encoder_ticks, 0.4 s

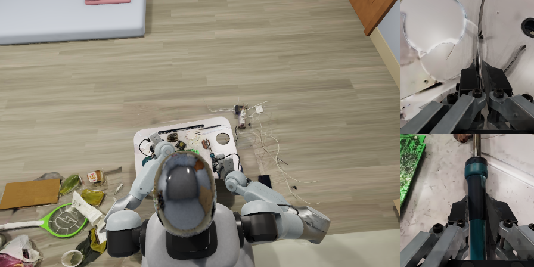R joints -61 41 -13 119 64 -25 38, 404 -133 13, 64 24 -73, 23 -97 -12, 19. L joints 41 -71 5 -95 -77 22 -81, 539 211 14, 52 31 -80, 52 -85 0, 7. Camera -80 -25 1319, 45 -3 -89, -8 -100 -1
1358,2516,1898,3400,2780,1765,2480,19,2520,1242,2102,970,1175,2301,1128,7

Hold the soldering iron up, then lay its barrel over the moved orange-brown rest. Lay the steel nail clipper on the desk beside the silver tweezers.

1358,2507,1908,3424,2798,1752,2494,0,2516,1243,2098,954,1166,2312,1110,0
